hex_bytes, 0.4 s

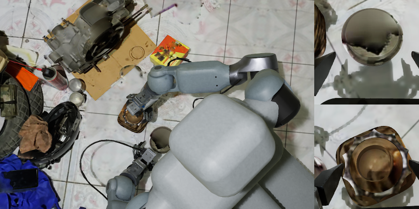R -95 1662 225, -36 88 -31, -66 -1 75, 91. L -8 1680 85, 41 74 53, 78 0 -62, 100. Camera 1739, 0 99 16, 100 0 0

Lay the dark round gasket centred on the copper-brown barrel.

7CA80A8AE80580180B2A5800800800800800800000
